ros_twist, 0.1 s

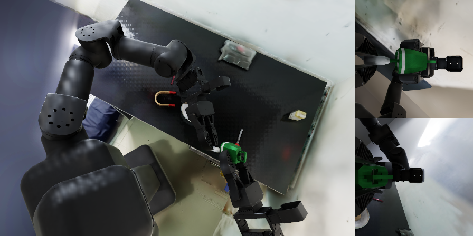R 367 -42 270, 19 98 -6, 75 -19 -64, 40. L 338 0 225, -25 -97 -3, -75 17 64, 14. Camera 228 19 808, 11 19 -98, 87 -49 0

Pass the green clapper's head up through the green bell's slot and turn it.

right_twist: {linear: {x: 0.000, y: 0.000, z: 0.000}, angular: {x: 0.00, y: 0.00, z: 0.00}}
right_gripper: {position: 0.000}
left_twist: {linear: {x: 0.008, y: -0.006, z: 0.012}, angular: {x: 0.00, y: 0.00, z: 0.00}}
left_gripper: {position: 0.000}
